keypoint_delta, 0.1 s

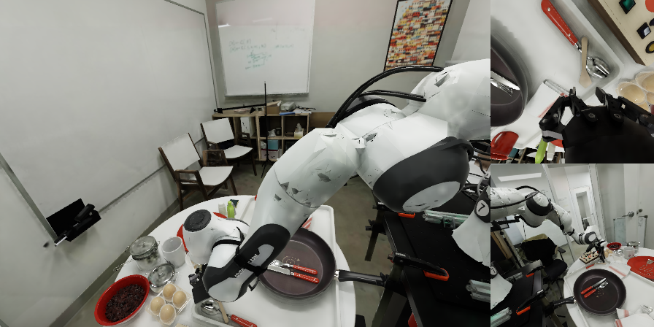R -161 662 437, -4 99 15, -93 2 -36, 52. Camera 712, -4 44 90, 100 8 0

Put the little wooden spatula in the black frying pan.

R500508500494502494504500494
